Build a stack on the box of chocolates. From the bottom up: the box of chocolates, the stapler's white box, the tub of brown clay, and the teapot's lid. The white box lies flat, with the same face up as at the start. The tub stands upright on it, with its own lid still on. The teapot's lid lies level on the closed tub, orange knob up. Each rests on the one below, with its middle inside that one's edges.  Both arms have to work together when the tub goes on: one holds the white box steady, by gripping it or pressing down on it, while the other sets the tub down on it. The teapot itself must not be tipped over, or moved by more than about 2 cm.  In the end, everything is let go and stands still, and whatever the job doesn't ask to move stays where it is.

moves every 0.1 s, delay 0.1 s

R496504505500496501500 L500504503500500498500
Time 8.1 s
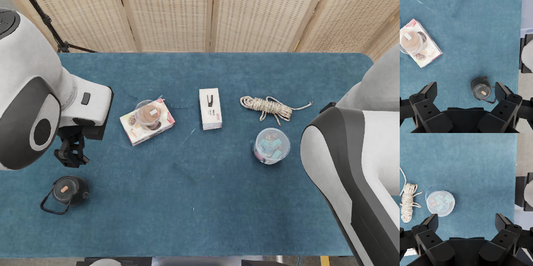C568 R566638298502600498494499400085e559551182 L440638304497600496491496400085e434550189

R492507510500493502500 L500507506500500495500
R481516523500485504500 L501517514499499489500
R474522533499479506500 L501524520499499485500
R466529543498474508500 L502531528499499481500
R465532547498470509500 L503533531499498479500
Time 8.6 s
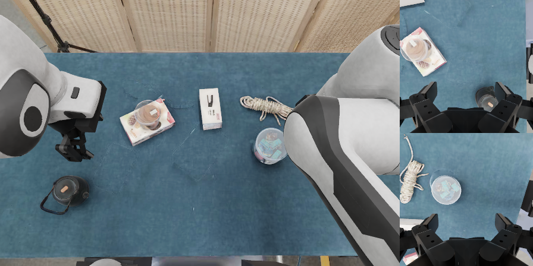C568 R557645307497600498521499402085e561547195 L440646309514599495492496400085e432547198

R463531549497469509500 L503533532499498478500
R463531547496469508500 L502534532499499478500
R462530548494469507500 L503533532500499478500
R463531549494470507500 L502533533500498478500
R463530548493470506500 L503533533500498478500
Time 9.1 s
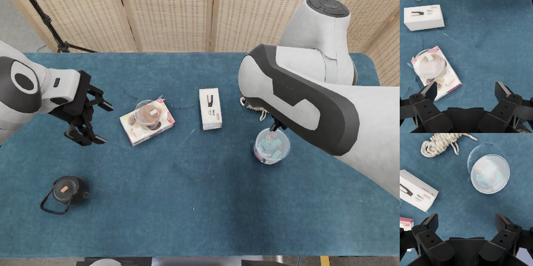C568 R538662331487598486571499430085e558546234 L441663324551586495494498400085e429545229

R463529548493469506500 L502532533500498477500
R462529547491469504500 L501533534500498477500
R463530548491469503500 L500533533500498478500
R467529546491471502500 L500530531501498480500
R468526543492473501500 L502527529501498481500
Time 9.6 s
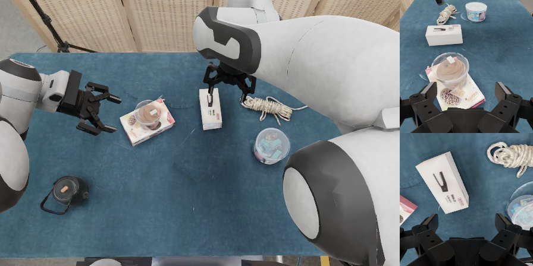C568 R518679354493594466598500480085e548565270 L442681340580560498498499400085e432556266

R477518533494479500500 L501520522501499485500
R481513526495485499500 L500515517500499489500
R491506514497491500500 L501506510500500494500
R496502508498496500500 L501502506
R500501502 L500501502
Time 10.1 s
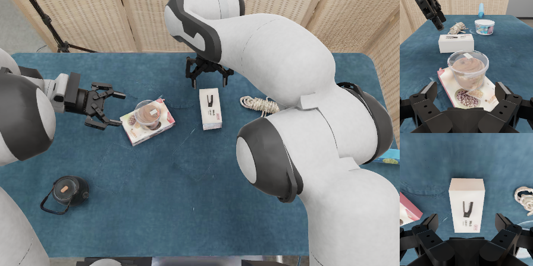C568 R508687367504591458600500509085e540589287 L442689348590543499500500400085e427570283

hold
hold
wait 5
R500504500 L505503500
R500509500 L510505499
R501519500 L521511498
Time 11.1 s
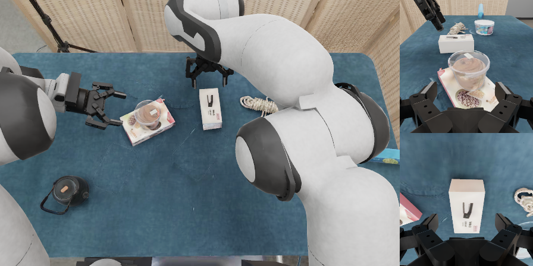C568 R508688368504590457600500510085e540590288 L443690348591542499499500400085e427571284

R501526500 L529514498
R500530500 L533516498
R500529500 L531516499
R500522501 L522512500
R500516501 L517509500
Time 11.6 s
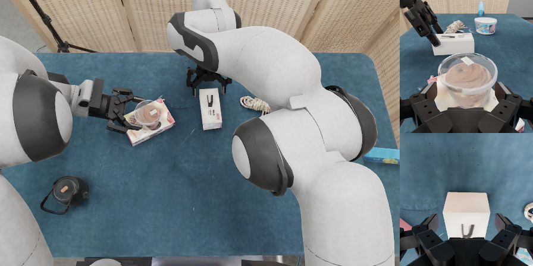C568 R509701367504590457600500510085e540596290 L457696347591542499499499400085e432572285

R500508501 L509504501
R500505501 L506503500
R500502501 L502502500
hold
hold
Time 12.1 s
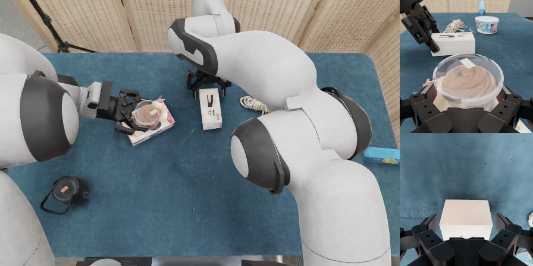C568 R509705367504590457600500510085e540598290 L461698347591542499499500400085e433573286

hold
hold
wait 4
R500500500500499500460 L499499500500499500460
R500499500500499500460 L500499500500499500460
R499499499500500500460 L500499500500500500460
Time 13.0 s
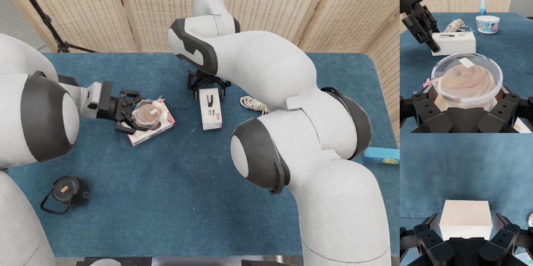C568 R509705368504590457599500510077e540598290 L461698347591542500500500400077e433573286

R499499499500500500460 L500499500500500500460
R500499500500500500460 L500499500500500500460
R500500499500500500460 L500499500500500500460
R499494498500500500460 L498494500
R497488498500500500460 L497488500
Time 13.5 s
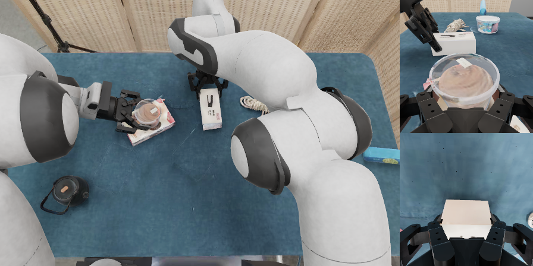C568 R509705368504590458599500511056e540597290 L461698347590543500500500400073e433572285

R492475495500503500490 L488478499
R487467493500507499490 L481472498
R479470488499516500490 L465471498
R473478486499524500490 L455473497
R469491484500532501490 L449479496
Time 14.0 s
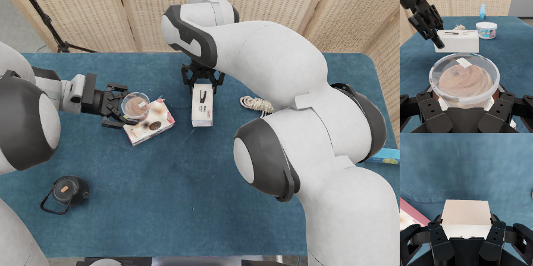C568 R502693365498590457600500494056e540589286 L451687347590543501501500400073e430567280

R466497483501536500490 L449482497
R463499480500538500490 L461488498
R463500481500539500490 L471491499
R464499483501539501490 L486497499
R466499482501539501490 L493498500
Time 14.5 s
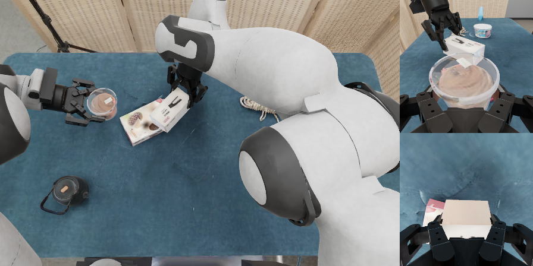C568 R484692357472591468574499432056e539577279 L430680346590543501501500400073e422567279

R467500483500535500490 L497499500
R469503485500531500490
R477505490500521500490
R486506493501513501490
R494504497500506501490
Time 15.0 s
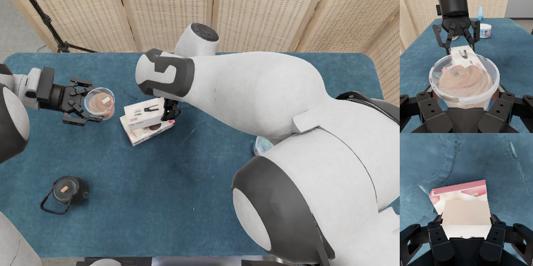C568 R469694349460591487530500404056e535569270 L429680346590543501500500400073e422567279

R497502500
hold
R499499501
hold
hold
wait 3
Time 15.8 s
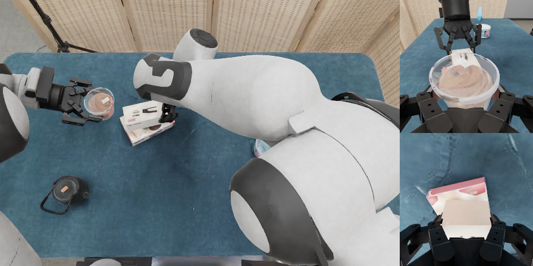C568 R468695349459591489526500404056e535569270 L429680346591542500500500400073e421567279

hold
R500501500 L502500500
R500504500 L503500499
R500508500 L512501499
R500511501 L520502499
R499509501 L535503500
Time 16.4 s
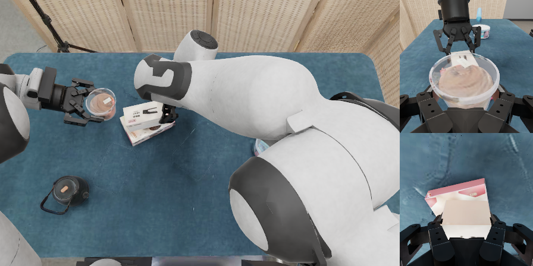C568 R468697349459591489526500404056e534570271 L432680346591542499499499400073e422567279

R499505501 L544503500
L546505500
L542506500
L530509500
L522511499
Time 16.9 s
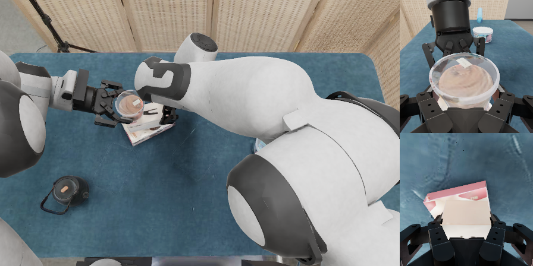C568 R468698349459590489526500404056e534571272 L452683346591542499499499400073e429564277

L510511500
L505510500
L501507501
L500504501
L500503501
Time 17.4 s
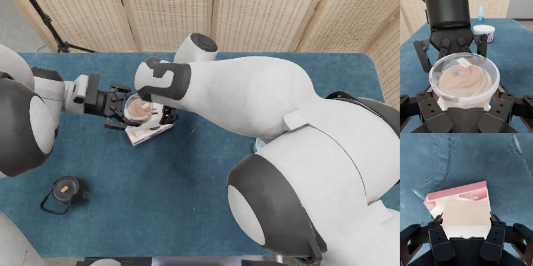C568 R468698349459590489526500403056e534571272 L457686346591542499500499400073e430565278

L500503501
L500502501
L500502501
L500502501
L500502501
L500502501
L500502500
L500502500500500500514
L499502500500500500512
L499502500500500500512
L500500500500500500506
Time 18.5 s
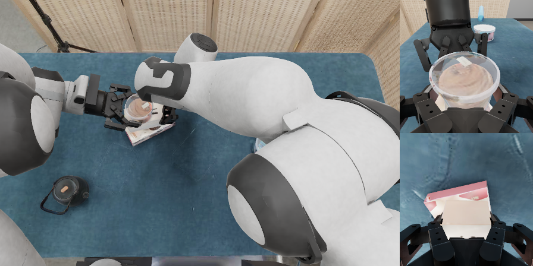C568 R468698349459590489526500403056e534571272 L457687346591542500500500400082e430566279

L501498500
L501498499
L500498499
L500498499
L500498499
L500498499
L500498499
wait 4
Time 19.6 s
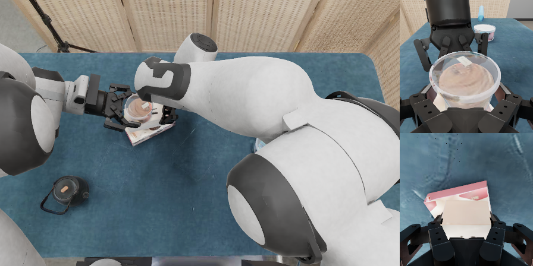C568 R468698349459590489526500403056e534571272 L457687346591542500500500400085e430566279

R500500500500500500529 L495498500
R500500500500500500529 L490495500
R502495500500500500529 L477488499
R504491501500500500522 L468484499
R510480502500501499513 L462475495500499503500
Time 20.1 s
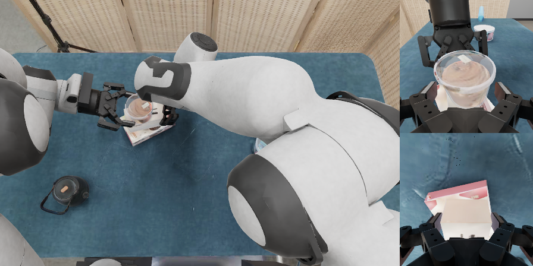C568 R468697349459590489526500403077e535570271 L451684346591542500500500400085e429564276

R515473504 L463469492500498505500
R523464505 L471465482499494510500
R529460507500500499500 L475469475498492514500
R539460509500500497500 L479481465497489518500
R542461510501499495500 L481488463496488520500
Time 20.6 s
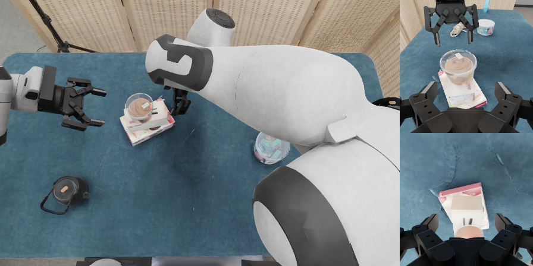C568 R479680352460591490525500403085e540562264 L433669338582557508511499401085e426552258

R545463510501499495500 L479497461494487522500
R546463511501500495500 L479500460493487522500
R542466510501500496500 L477501461491487521500
R538469510501500496500 L477502460490486520500
R526478507500500497500 L476501460489486520500
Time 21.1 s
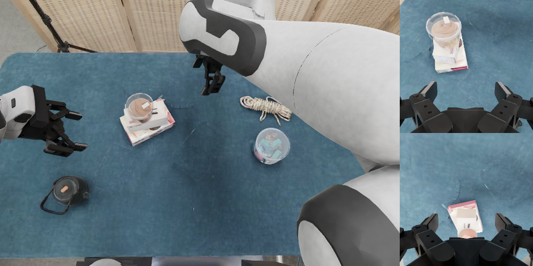C568 R502660358468594492526500403085e548555256 L422668319552584515536495407085e428544223

R520485506500500497500 L476501460488486520500
R510493504 L476504459486486519500
R504497502 L475507460485486519500
L478514463486487516500
L480518466487488514500
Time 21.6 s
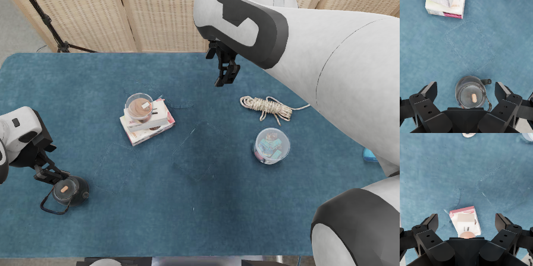C568 R509654360471595492526500403085e550553255 L409670298519598503561490421085e437545205

L484520475489491510500
L487519482492494508500
L493512493495496504500
L496507496498498502500
L498501500
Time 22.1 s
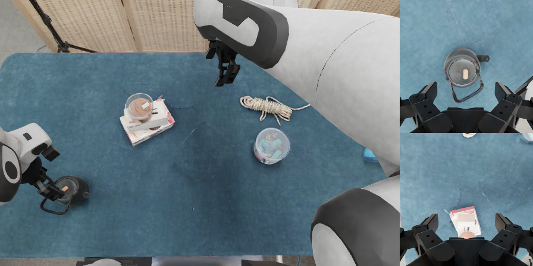C568 R509654360471595492526500403085e550553255 L404678288506599489572488432085e441544209

hold
hold
hold
L500504500500500501460
L501507500500500501460
L502515500499501500460
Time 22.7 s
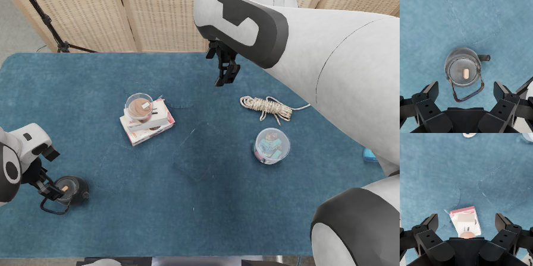C568 R509654360471595492526500403085e550553255 L403679288505599489572489432076e441544210

L502519500500501500460
L502521500500500500467
L503520499500500500476
L502515500500500500486
L501512501
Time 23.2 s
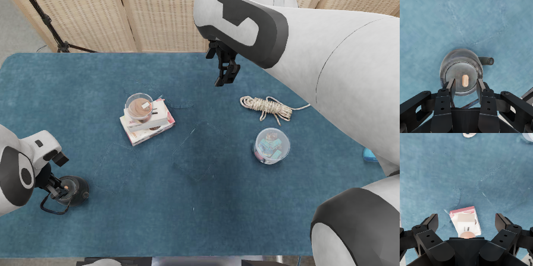C568 R509654360471595492526500403085e550553255 L404688287505599489572488432030e437543218

L501506500
L501504499
hold
hold
hold
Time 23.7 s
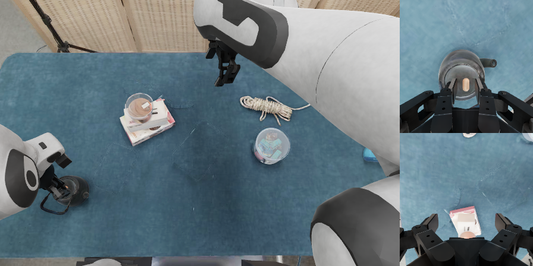C568 R509654360471595492526500403085e550553255 L404691287505599489572489432028e435543222

hold
hold
L500500501500500500472
L501500501500500500472
L500499501500500500476
L500499500500500499485
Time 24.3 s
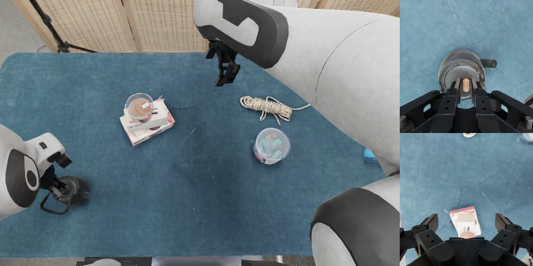C568 R509654360471595492526500403085e550553255 L404691287505599489572489432013e435543222

L500499500500500499490
L500499500500500500490
L501496500500500500490
L501493500
L504483504500501500490
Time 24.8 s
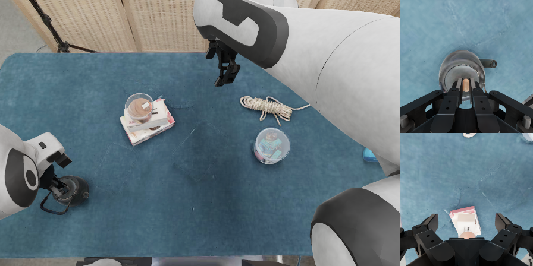C568 R509654360471595492526500403085e550553255 L404690287505599489572489432010e436543221

L507475507500502500490
L517468518499506500490
L525467526499509500490
L535472538499512500490
L539476543500514499490
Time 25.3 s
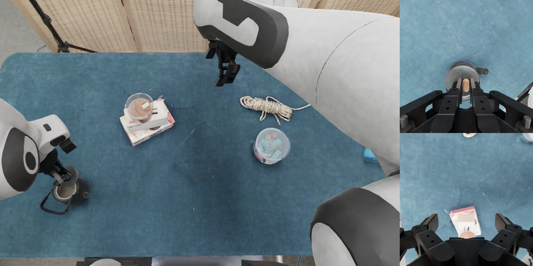C568 R509654360471595492526500403085e550553255 L412677296504599489564489424010e439544214

L542479545499515499490
L541479546499515499490
L540480546499515500490
L540482546500516500490
L540490545499516500490
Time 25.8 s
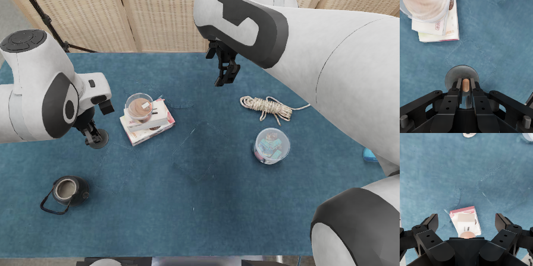C568 R509654360471595492526500403085e550553255 L433667319501599488540489409010e438543224

L538495545499515500490
L534501541499513500490
L531503538499512500490
L523502527499510501490
L517501521500507501490
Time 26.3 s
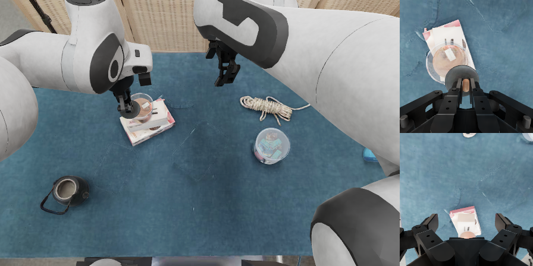C568 R509654360471595492526500403085e550553255 L452666340498599488517488402010e439546243

L507499511500504500490
L503499505
hold
hold
hold
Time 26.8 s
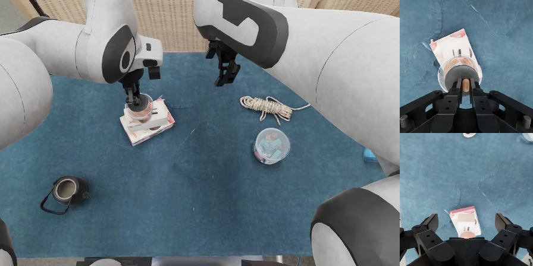C568 R509654360471595492526500403085e550553255 L456667345497599488512489401010e439547249

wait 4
L500501500
L500503500
L500506500
L500509500
L500510501
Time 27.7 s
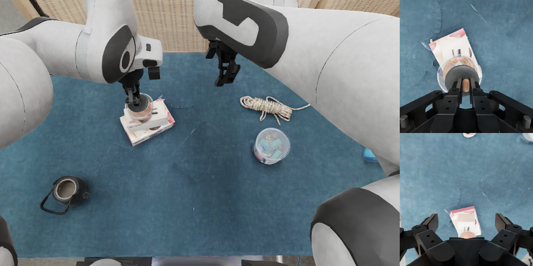C568 R509654360471595492526500403085e550553255 L456668345497599488511488401010e439547249

L500509501
L499506501
L499504500
L499502500
hold
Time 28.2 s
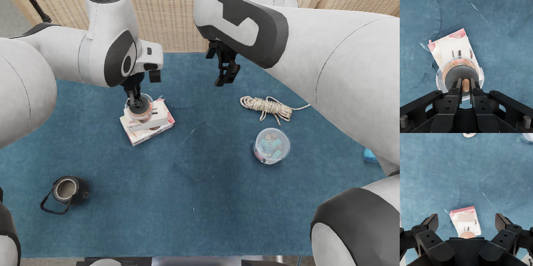C568 R509654360471595492526500403085e550553255 L456671345498599488511488401010e439548251

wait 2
L500501500500500501540
L500500500500500501540
L500495501500500500540
L500489502500500500540
L499475499500500500540
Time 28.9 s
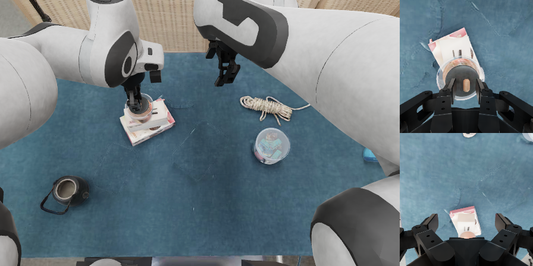C568 R509654360471595492526500403085e550553255 L456670345497599488511489401035e439548250

L499465496500500500540
L496459488500500499537
L494459483499500499528
L493468482499500499518
L494475484500501500509
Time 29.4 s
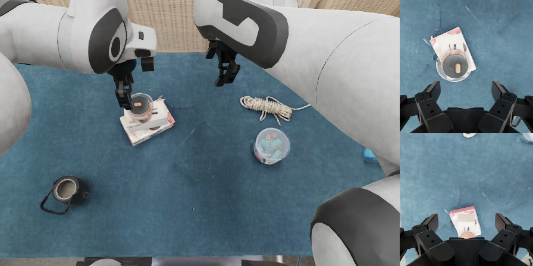C568 R509654360471595492526500403085e550553255 L454652341497599488512489401080e439545239

L497489489
L498495493
L500499498
hold
hold
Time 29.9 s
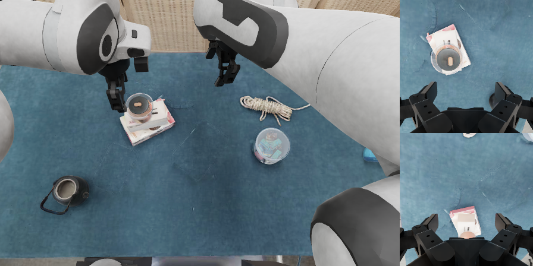C568 R509654360471595492526500403085e550553255 L452648337496599489511489401085e440544232

hold
hold
hold
hold
hold
hold
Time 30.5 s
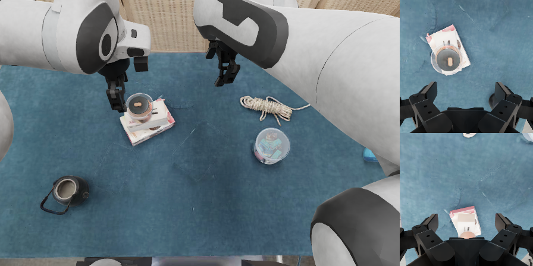C568 R509654360471595492526500403085e550553255 L452647337497599488511489401085e440544232

hold
hold
hold
hold
hold
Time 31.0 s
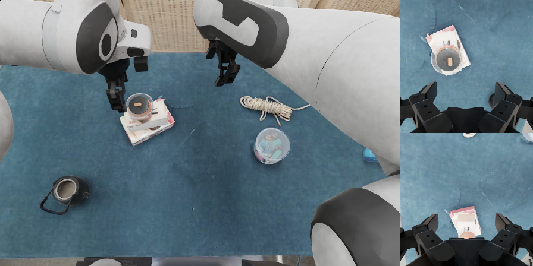C568 R509654360471595492526500403085e550553255 L452647337497599488511489401085e440544232

hold
hold
hold
hold
hold
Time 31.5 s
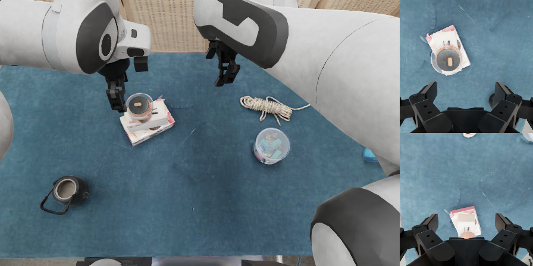C568 R509654360471595492526500403085e550553255 L452647337497599488511489401085e440544232

done
